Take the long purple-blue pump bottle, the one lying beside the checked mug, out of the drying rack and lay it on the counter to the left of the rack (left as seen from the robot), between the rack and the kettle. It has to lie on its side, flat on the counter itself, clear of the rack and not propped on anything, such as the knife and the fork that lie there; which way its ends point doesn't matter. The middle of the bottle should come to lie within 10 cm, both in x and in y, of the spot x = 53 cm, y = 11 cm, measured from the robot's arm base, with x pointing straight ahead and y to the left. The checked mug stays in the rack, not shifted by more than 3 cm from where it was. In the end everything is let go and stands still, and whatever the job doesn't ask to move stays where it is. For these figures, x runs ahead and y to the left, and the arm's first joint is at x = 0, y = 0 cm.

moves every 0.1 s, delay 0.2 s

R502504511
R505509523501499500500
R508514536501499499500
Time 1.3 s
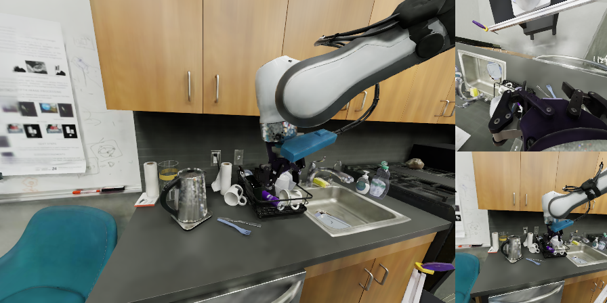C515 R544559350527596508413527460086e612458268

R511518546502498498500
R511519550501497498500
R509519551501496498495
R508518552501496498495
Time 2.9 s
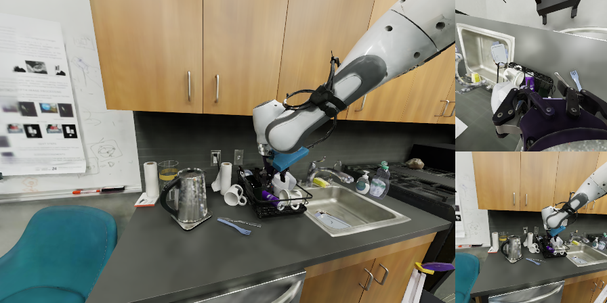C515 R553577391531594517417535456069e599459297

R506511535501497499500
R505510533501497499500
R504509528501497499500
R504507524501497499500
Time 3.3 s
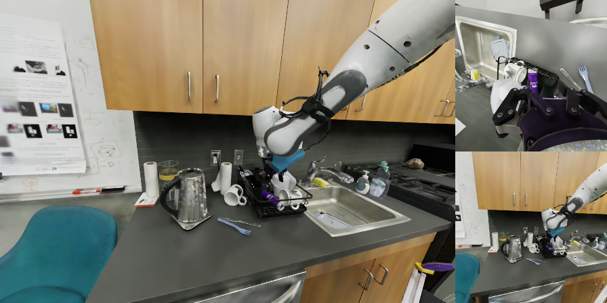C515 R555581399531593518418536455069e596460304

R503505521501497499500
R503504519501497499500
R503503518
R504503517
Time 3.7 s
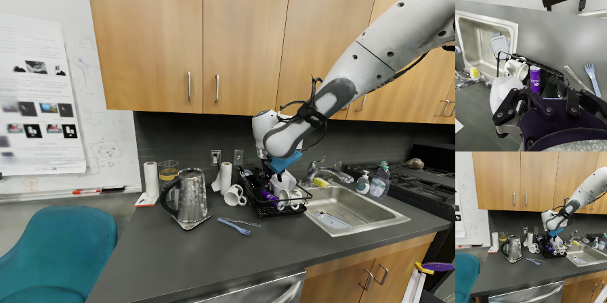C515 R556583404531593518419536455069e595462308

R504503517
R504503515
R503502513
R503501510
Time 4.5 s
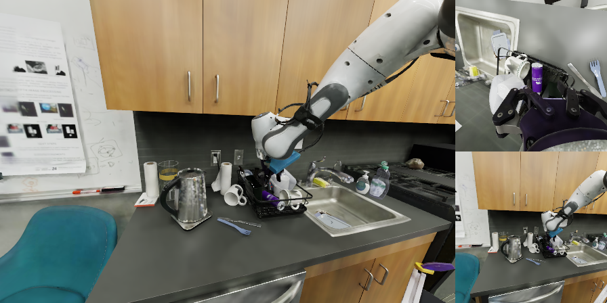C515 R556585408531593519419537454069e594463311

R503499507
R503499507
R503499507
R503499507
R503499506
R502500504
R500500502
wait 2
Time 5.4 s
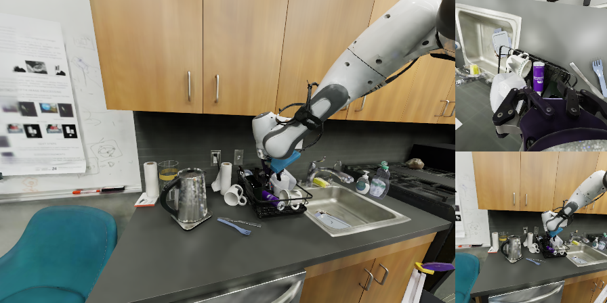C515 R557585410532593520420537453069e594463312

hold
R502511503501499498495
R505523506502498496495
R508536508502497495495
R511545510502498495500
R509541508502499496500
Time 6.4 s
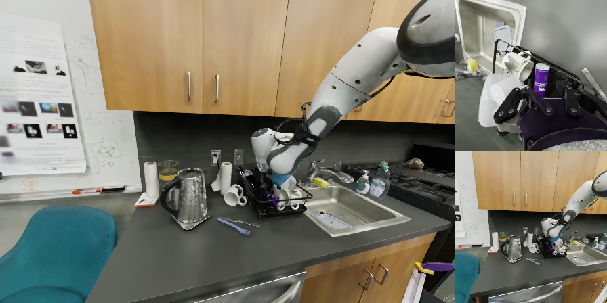C515 R562600414536590523426543448063e592468321

R504518506502503500500
R503515505502503500500
R503514505502503501500
R503513504502503501500
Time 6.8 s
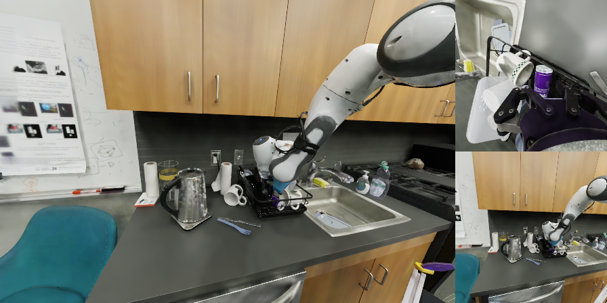C515 R564607416537590523426543448063e590472326

R503511504502503501500
R502507502502503500500
R502506502502503500500
R502507502502503501500
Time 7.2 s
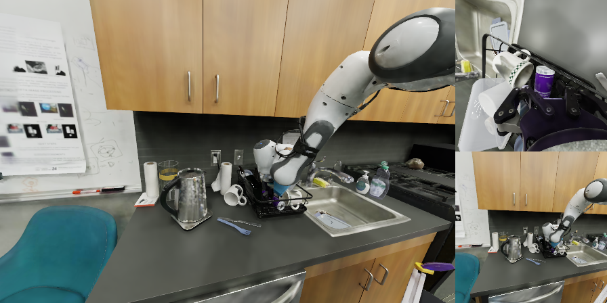C515 R565611417537590523426543448063e590473328

R502508503502503501500
R502508502502503501500
R501505502502503500500
R500503501502503500500
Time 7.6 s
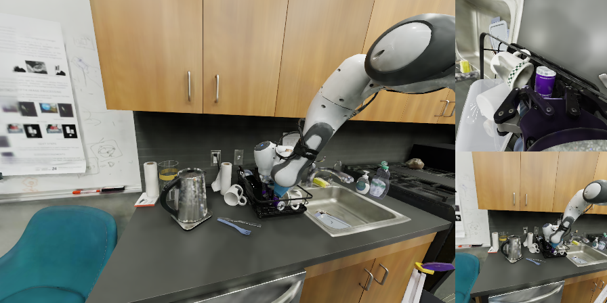C515 R566613417537590523426543448063e590474330

R499501501502503501500
R499500500502503501500
R499500500502503501500
R500500499502503501500
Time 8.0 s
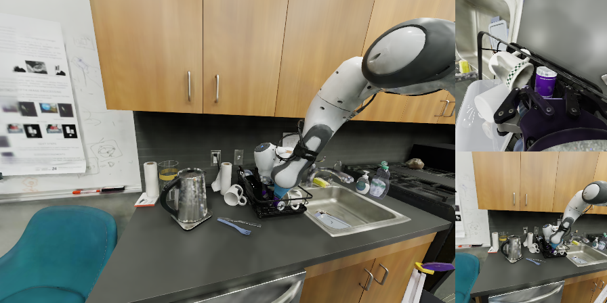C515 R566614418537590523426544448063e589475330

R500500499502503500500
R499500499501503500500
R498500498501503500500
R498500498501503500460
R498499497501503500460
R498499497501503500460
R498499497501503500460
R498499497501503500460
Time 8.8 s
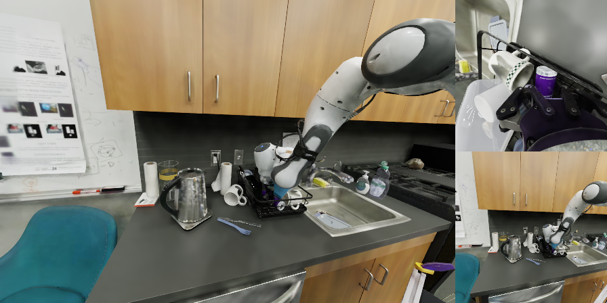C515 R566614418537590523426543448049e589475331

R498499497501503500460
R498499497501503500460
R498499497
R498499497
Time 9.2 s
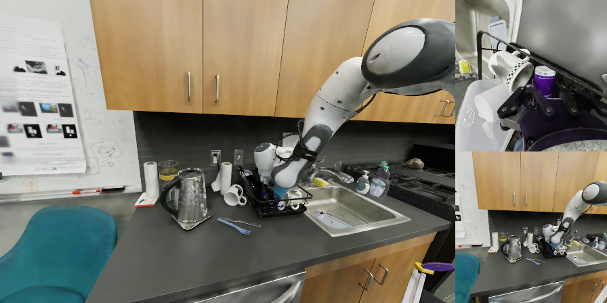C515 R566614418537590523426543449046e589475331

R499500497
R500500498
R498498499
R497497499
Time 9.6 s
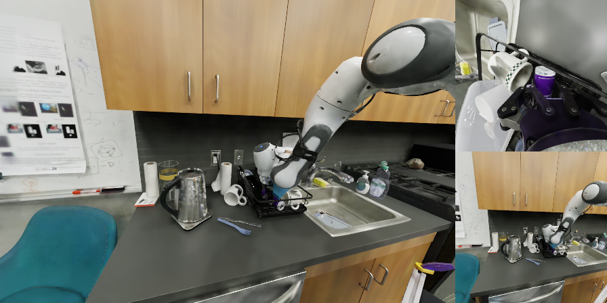C515 R566614418537590524424544451046e589475330

R495492499
R495487500
R496476501
R496466501
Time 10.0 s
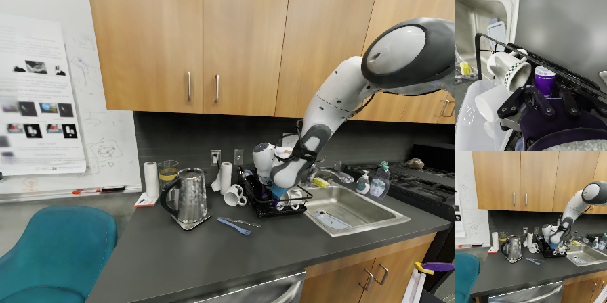C515 R565614417537590524424544452046e589475330

R498448500
R501433499
R503420494
R504412489499497500490
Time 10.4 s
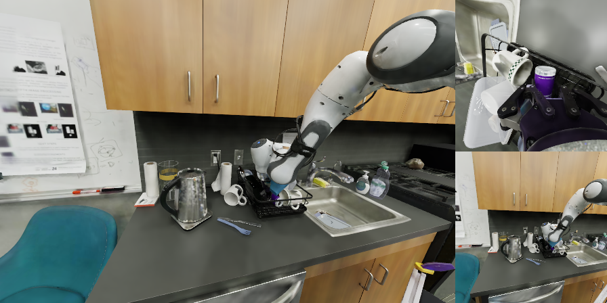C515 R563608418537590524424544453046e589473327

R503427474498497500490
R503445460498497500490
R504462449497497500490
R506477457497497500490
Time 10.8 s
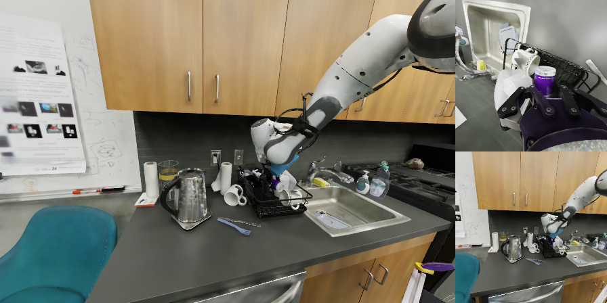C515 R561587417537589525423545454046e593466317

R502485456496495501490
R499490454495494503490
R494493449494493504490
R495493458495493504490
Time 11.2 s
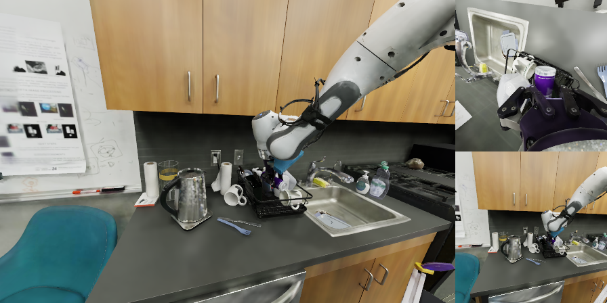C515 R560582406537590524424544453046e596461307

R489493460495491506490
R483494462494490508490
R476496461494489509490
R481495470495490508490
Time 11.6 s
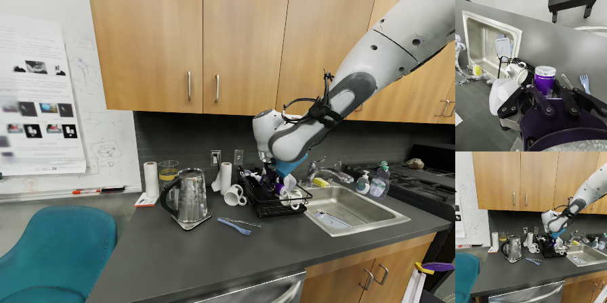C515 R556582394534592520424539448046e597459300

R477496472495489508490
R473497473494488510490
R467499471493487511490
R474498477495489509490
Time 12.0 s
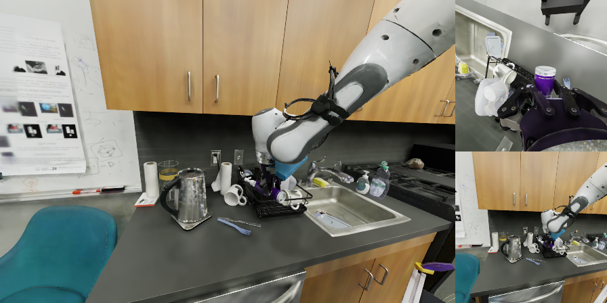C515 R549583384527595517426531440046e598459296

R474500478495489509490
R472503477494489510490
R467506475493488512490
R474505481495489510490
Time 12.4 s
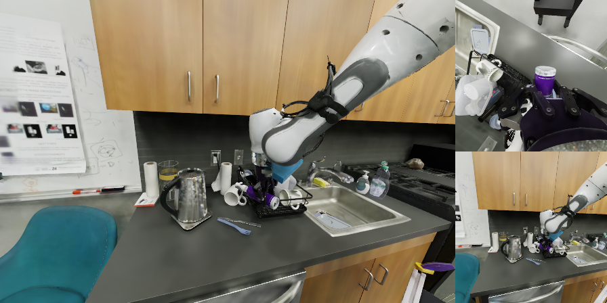C515 R540585377519597512429522433046e597459295

R473511482496490509490
R473517483495490509490
R468523481494489510490
R474519486495491509490
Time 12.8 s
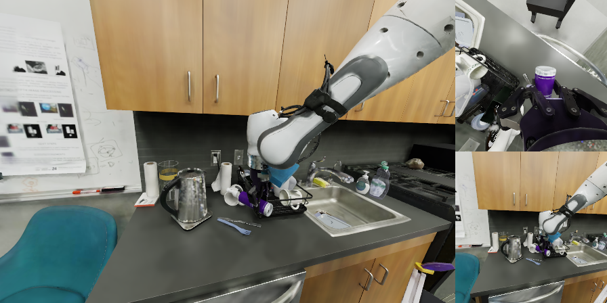C515 R532588369511599507433513427046e596459295

R476524489497492508490
R478528490498493507490
R477533489498493507490
R481527491498494506490
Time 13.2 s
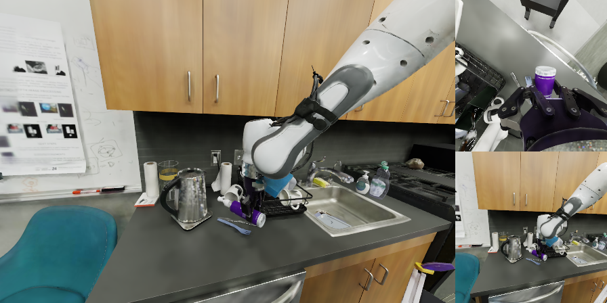C515 R524596363505600502437505422046e593460299

R484531494499495505490
R486534498500497504490
R488537500500497504490
R490532502501498503490
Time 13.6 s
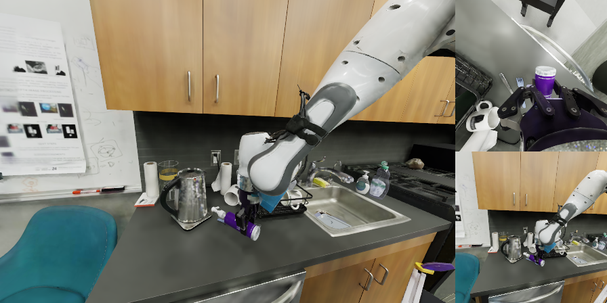C515 R519606359502600500440501420046e588463305

R493529505502499502490
R494524508502499502490
R495520511503499502490
R495516512503499502490
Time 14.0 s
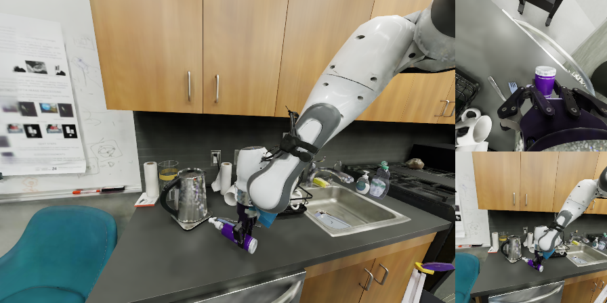C515 R518616356501600498441499419046e583467312

R495513512503499502490
R495508512502499502490
R496506512502499502490
R496505512503499502490
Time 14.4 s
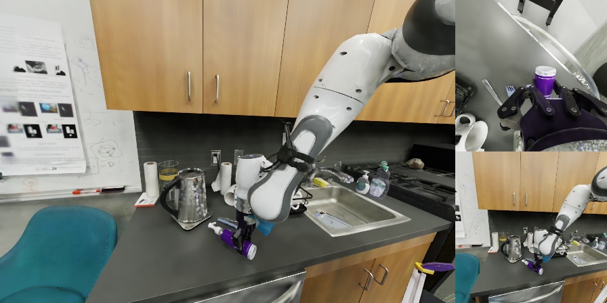C515 R518622356501600498441499419046e580470316

R497506512503499502490
R497507511503499502490
R497505510503499502490
R497502511503499502490
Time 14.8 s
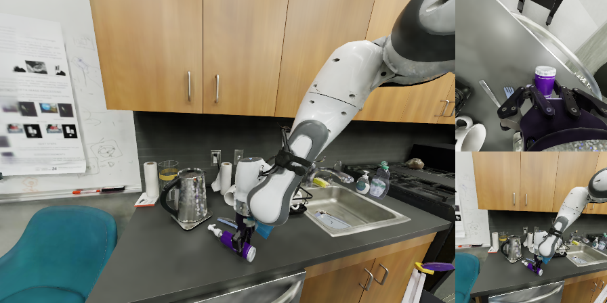C515 R517625356501600498441499419046e578471317

R497501510502499502490
R498501510
R498501510
R498501509
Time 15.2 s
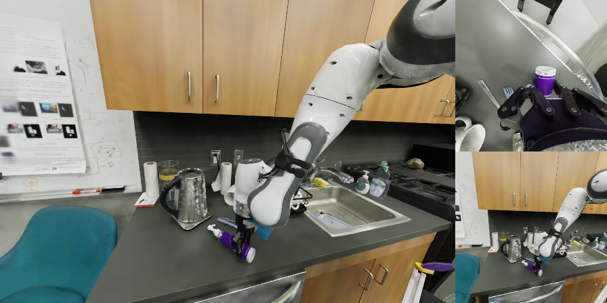C515 R517626357501600499441499419046e578472318

R498500509
R499500508
R500500508
R500500508
R500500508
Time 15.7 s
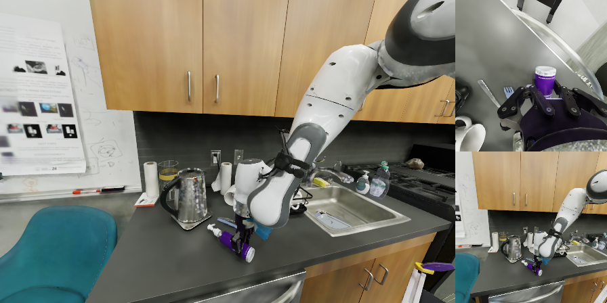C515 R517626357500600499441499419046e577472318

R500500508
R500500507
R500500507
R500500505
R500500503
R500500503
R500500503
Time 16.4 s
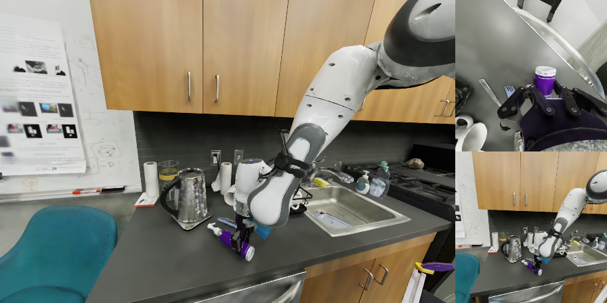C515 R517626358500600500441500420047e577472318

R500500503
R500500503501499500527
R500500503501499500527
R500500502501499500527
R500500500500499500522
R500500499500499500513
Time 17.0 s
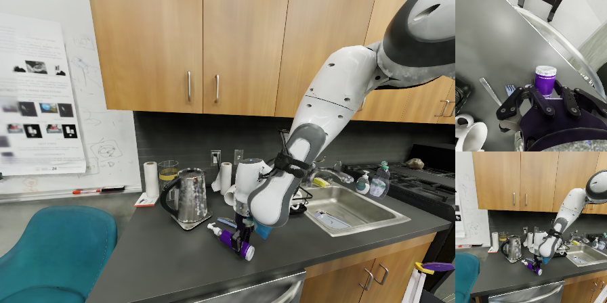C515 R517626359500600500441500419056e577472318

R500500498500499500505
hold
hold
R500500498
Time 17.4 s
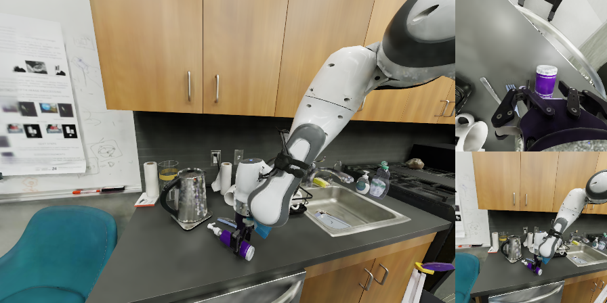C515 R516626359499600501441500419073e578472318

R500500498
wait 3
R501491499
R502482499
R503467497
R505452495
R509438489
R514430485
R519433481
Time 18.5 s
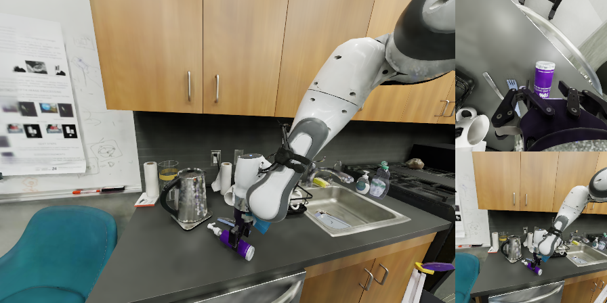C515 R514620360498600502442500419073e580470315

R522440478
R522454479
R521465480
R518478484
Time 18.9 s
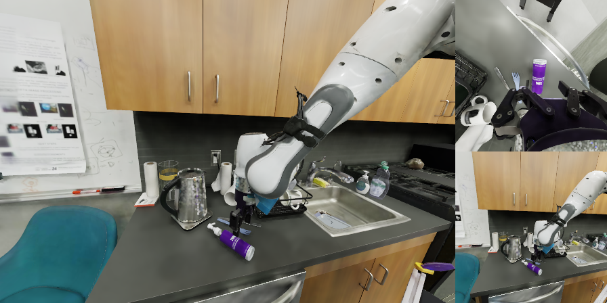C515 R515603358498600502442501419073e588463304

R515487487
R513493489
R511495490
R509495493
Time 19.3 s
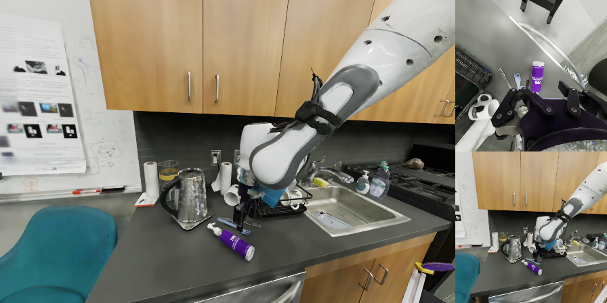C515 R518597356499600502442501419073e592460297

R507495495
R506496495
R505496495
R505496495
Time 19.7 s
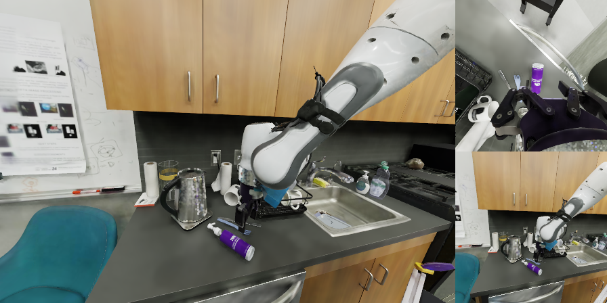C515 R519597355499600502442501419073e593460297

R505496495
R505496496
R505496496
R505496497
R504496497
R504497497
R503497497
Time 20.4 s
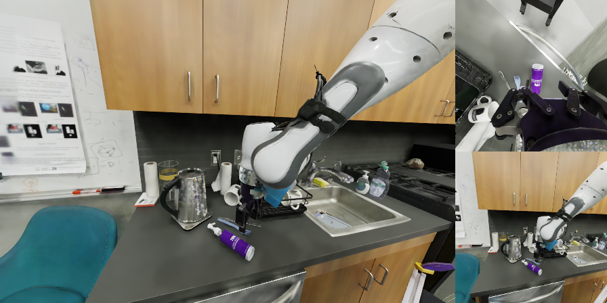C515 R519596355499600501442500419073e593459296

R503497497
R503497497
R503497497
R503497497
R503497498
R502498499
R501499499
R501500499
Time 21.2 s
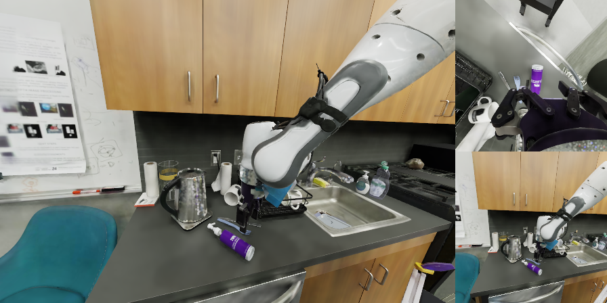C515 R520596354499600501442500419073e594459295

R500500500
hold
hold
hold
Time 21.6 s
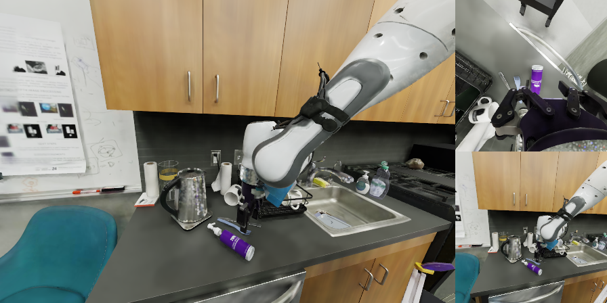C515 R520596354499600501442500419073e594459295

hold
hold
hold
hold
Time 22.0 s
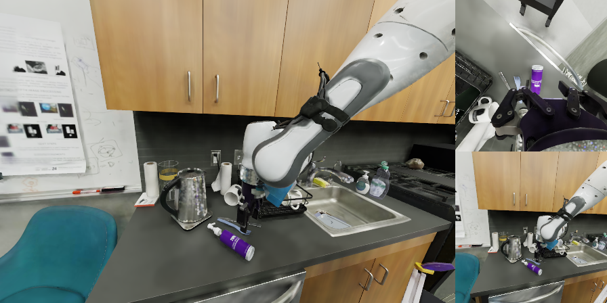C515 R520596354499600501442500419073e594459295

hold
hold
hold
hold
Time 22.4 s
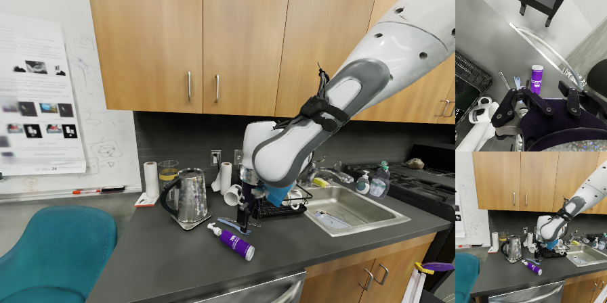C515 R520596354499600501442500419073e594459295

done
